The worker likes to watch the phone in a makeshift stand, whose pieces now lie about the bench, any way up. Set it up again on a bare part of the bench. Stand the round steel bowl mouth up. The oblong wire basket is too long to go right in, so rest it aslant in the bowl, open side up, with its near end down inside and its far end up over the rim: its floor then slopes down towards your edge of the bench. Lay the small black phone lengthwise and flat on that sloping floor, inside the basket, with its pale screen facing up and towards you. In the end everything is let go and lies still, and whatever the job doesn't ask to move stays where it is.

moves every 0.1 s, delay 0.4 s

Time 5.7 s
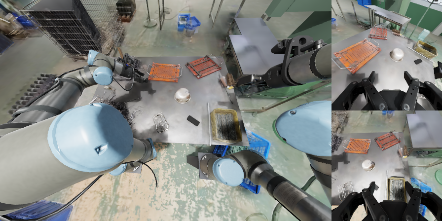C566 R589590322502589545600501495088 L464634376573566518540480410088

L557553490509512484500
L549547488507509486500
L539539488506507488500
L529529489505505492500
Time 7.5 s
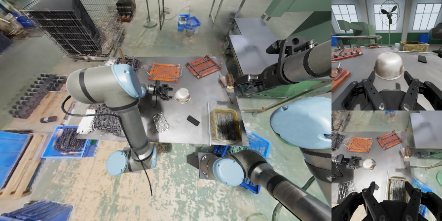C566 R586592325498590544600502500088 L511677373597525493493500400088

R470541539497475506500
R470545539498474508500
R471549539499474509500
R472551538501473511500
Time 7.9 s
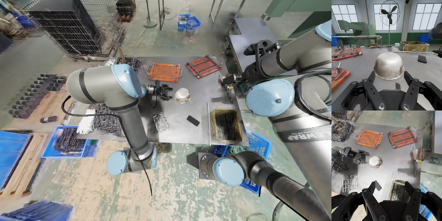C566 R577603335486592537597506522088 L511677373597525493493500400088

R474554536503473511500
R477555533505474513500
R480556530508475514500
R483555527509476515500
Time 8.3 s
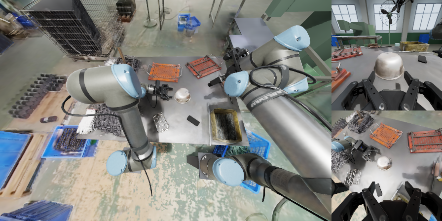C566 R566619349466590527584516552088 L511677373597525493493500400088

R486553522511478515500
R489551518512480515500
R492548514513482515500
R494545511514484514500
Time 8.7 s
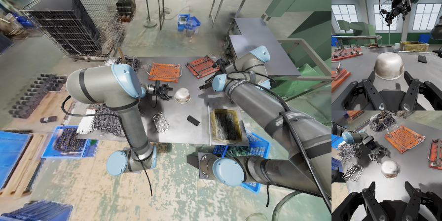C566 R557639361444581518558524578088 L511677373597525493493500400088

R497541507514487514500
R498536505514489513500
R500532502512491511500
R501526501511493509500
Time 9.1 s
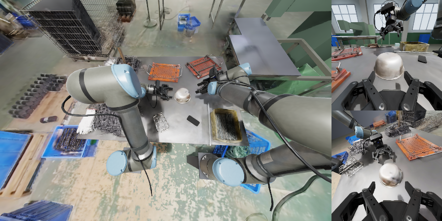C566 R553657367426566512532519593088 L511677373597525493493500400088

R502521500509496508500
R501515499507497506500
R501510499504498504500
R501505499
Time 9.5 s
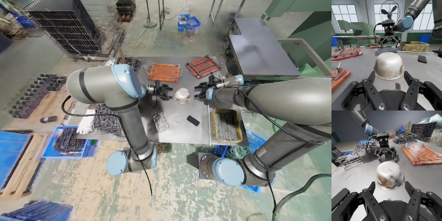C566 R552670369415551511517507598088 L511677373597525493493500400088

R501502500
hold
hold
hold
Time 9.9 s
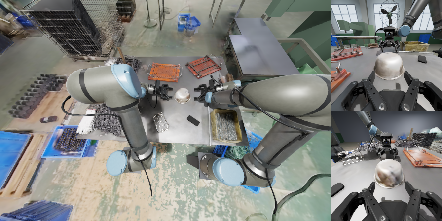C566 R552675369411544511513500599088 L511677373597525493493500400088

R497504501500499501500 L503503499
R494506502500498502500 L506505499500499501500
R491508503500497502500 L509507498
R491507503500497502500 L508507498500498500500
R492507503501497502500 L507507498
R493506502501497502500 L506506498
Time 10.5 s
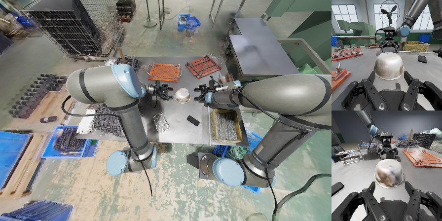C566 R552676369410543511512500599088 L511677373597525493493500400088

R493505502500497501500 L506506498
R494504502500498501500 L505506498499499501500
R494504502500498501500 L504505498
R495504501 L504505498
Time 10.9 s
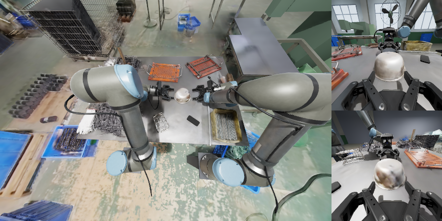C566 R549678370409541508509500600088 L514679373597525495495501400088

R495503501500498501500 L504505499
R496503501 L504505499
R497502501 L502503499
R497502501500499501500 L502502499
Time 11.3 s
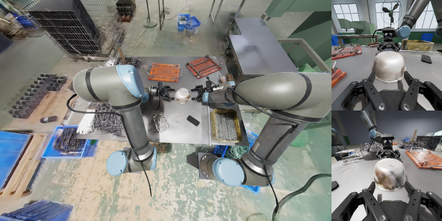C566 R547680370408539505506500600088 L516680372596526496496500400088

R497501501 L502502499
R496502501 L503502500
R496502500 L503503500
R496502500 L502503500
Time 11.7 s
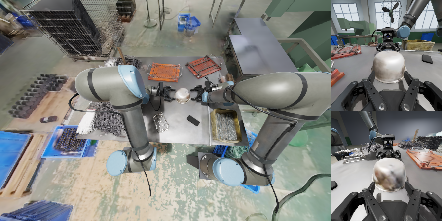C566 R546681371408539504505500600088 L517681372596526496496500400088

R497501500 L502502500
R497501500 L502501500
R497501500 L502502500
R496501500 L502502500
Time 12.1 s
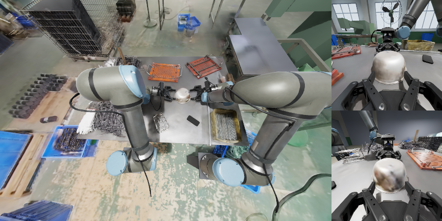C566 R545681371408538504504500600088 L518681372596526496496500400088

R497502500 L502503500
R497502500 L503502500
R497502500 L503502500
R496501500 L503502500
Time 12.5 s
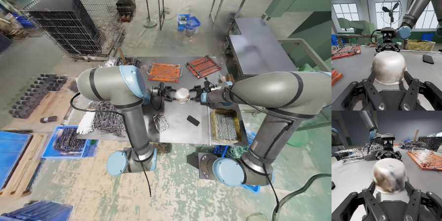C566 R544681371408538504504500600088 L519681372596526496496500400088

R497501499 L501502500
R498501499500500500490 L500502500500499500491
R499500500500500500490 L500501500500499500491
R499500500500500500491 L500501500500500500491
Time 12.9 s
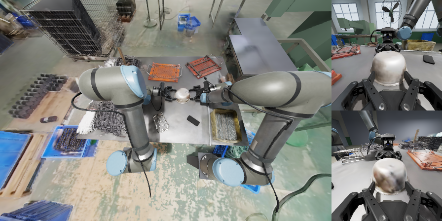C566 R543682371408538504504500600088 L520682372596526496496500400088

hold
R500500500 L500500500
R500500500 L500500500
hold
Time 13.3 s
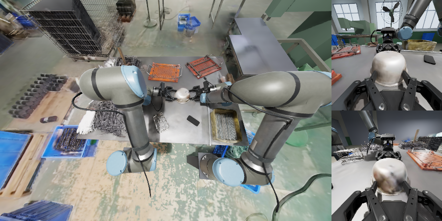C566 R543682371408538504504500600078 L520682372596526497497500400080

hold
hold
hold
R500500500500500500505 L500501501500499500505
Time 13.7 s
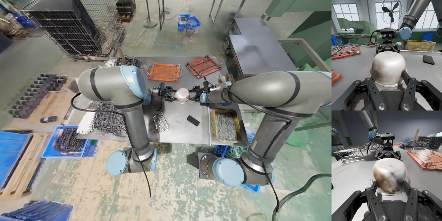C566 R543682371408538504504500600078 L520681371596526496496500400079

R500500500500500500505 L500501502500499500505
L500503502
L500505501
R500501500 L500505501
L500503501
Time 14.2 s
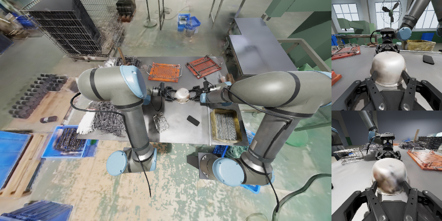C566 R543682371408538504504500600081 L520681371596526497496501400081

hold
hold
hold
hold
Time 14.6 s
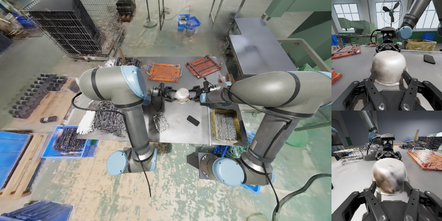C566 R543682371408538504504500600083 L520682372596526497497500400084

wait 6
R500499500
hold
L500499500
R500499500500500500495 L500499500500500500495
R500498500500500500495 L500499500500500500495
R500498500500500500494 L500498500500500500494
R500498500 L500498500
R499498500 L500497500
R499498500 L501497500
R499497500 L501496500
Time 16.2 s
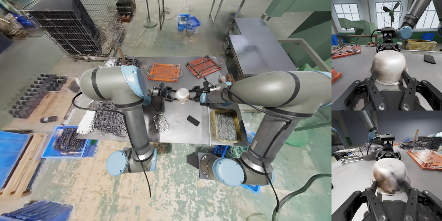C566 R543682371408538504504500600079 L520682372597526497497500400080

R499497500 L501496500
R499496499 L501495500500500500495
R499496499 L501495500500500500495
R499496499500500500494 L501495500500500500494
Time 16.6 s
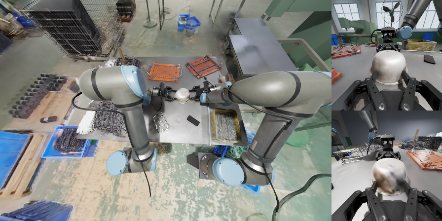C566 R543682371408538504504500600078 L520682372596526497497500400078

R499497500500500500495 L498496498
R499496500500500500494 L499494500
R499496500 L499495498
R499496501 L500497499
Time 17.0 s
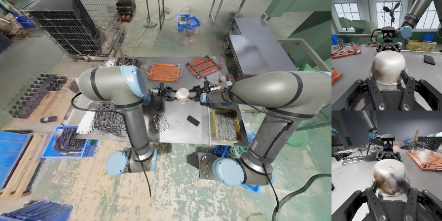C566 R543681371408538504504500600077 L519682372597526497497499400074

L500498499
hold
hold
hold
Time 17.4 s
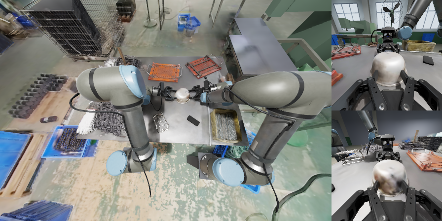C566 R543680371408538504504501600071 L519680372596526497497500400073

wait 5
R500499500 L500499500
hold
R501499500
R501499500 L500499500
R500498500 L500498500
hold
hold
